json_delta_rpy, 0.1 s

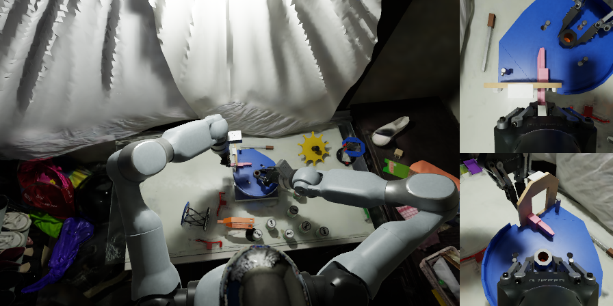R 476 -104 129, 47 47 -75, 71 -70 1, 30. L 525 15 139, 0 -17 -98, -100 0 0, 14. Camera 14 46 1230, 46 -3 -89, -8 -100 0

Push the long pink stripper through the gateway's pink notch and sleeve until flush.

{"right": {"grip": 0.00}, "left": {"position": {"x": 0.2, "y": 0.6, "z": 0.0}, "grip": 0.00}}
